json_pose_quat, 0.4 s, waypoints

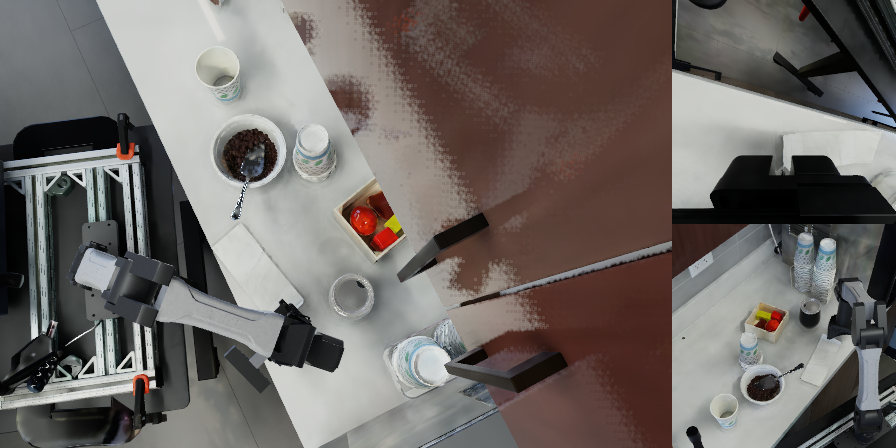R 377 -133 35, -16 15 -98, -59 78 22, 0. Camera 444 -199 1246, 3 19 -98, 99 -12 1
{"arm": {"position": [0.377, -0.133, 0.035], "rotation": [0.055, 0.318, -0.942, -0.096], "gripper": 0.000}}

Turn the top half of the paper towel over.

{"arm": {"position": [0.383, -0.128, 0.036], "rotation": [0.034, 0.312, -0.943, -0.111]}}
